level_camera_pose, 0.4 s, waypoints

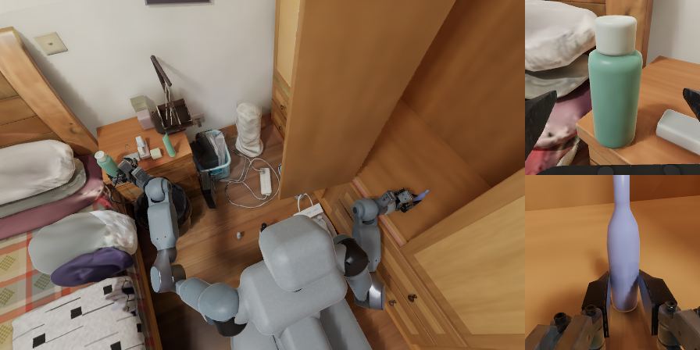R 698 1076 527, 94 22 27, 28 -1 -96, 24. L -684 1034 674, -85 17 50, 50 0 86, 101. Camera 1632, 0 86 52, 100 0 0
R674769382594522527528499404024 L329758419415517550550500586101

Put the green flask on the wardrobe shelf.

R675769382594522527527499404000 L313763427415517550550500586101
